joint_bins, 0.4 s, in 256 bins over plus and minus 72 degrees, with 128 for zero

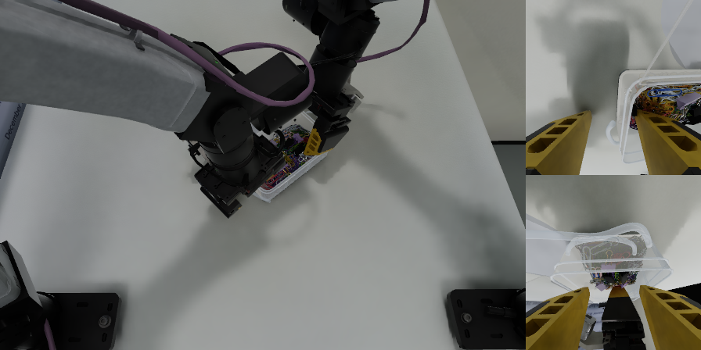R joints 36 121 87 -60 -28 85, 259 -22 54, -33 35 -88, -76 -65 2, 61. L joints -55 101 55 -34 -1 -98, 187 47 19, 10 -12 -99, 68 -72 16, 55. Camera -60 30 513, 48 -1 -88, -1 -100 0

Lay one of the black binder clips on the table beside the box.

128 128 128 128 128 128 167 128 125 128 125 128 128 149
